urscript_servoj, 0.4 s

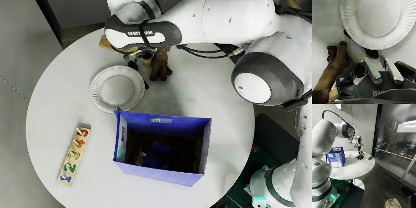R joints 4 38 3 -82 -3 119 69, 713 76 68, -2 -1 -100, 87 48 -2, 39. Camera 210 384 805, 34 -30 -89, -66 -76 1
servoj([0.0622, 0.6561, 0.0604, -1.4234, -0.0591, 2.0685, 1.1988])
rq_move(142)

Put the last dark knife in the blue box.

servoj([0.0767, 0.7171, 0.0406, -1.4726, -0.0683, 2.1970, 1.2166])
rq_move(79)
